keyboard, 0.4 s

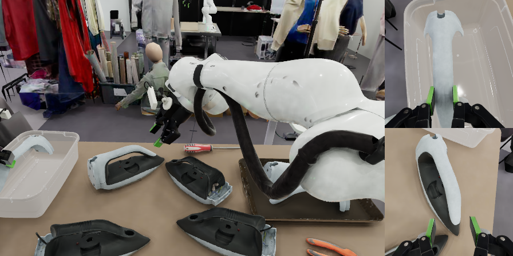R -105 485 746, -60 80 3, -31 -26 91, 60. L -531 506 615, 6 82 56, 99 0 -11, 31. Camera 625, 2 51 86, 100 -4 0

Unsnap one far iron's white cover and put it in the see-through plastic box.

R> x1 L> f33 s1 z13
